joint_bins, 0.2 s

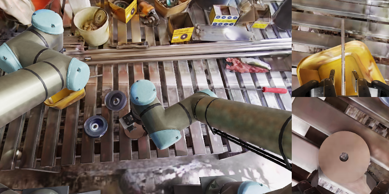R joints 115 -81 135 -144 -90 86, 301 -39 5, 0 0 -100, 86 50 0, 88. L joints 62 -84 116 -110 -75 52, 467 317 111, -5 34 -94, 99 16 0, 35. Camera 73 -15 776, 42 -6 -91, -6 -100 3

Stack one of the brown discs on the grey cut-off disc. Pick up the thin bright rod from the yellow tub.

128 129 128 127 128 128 255 128 128 128 128 128 128 99
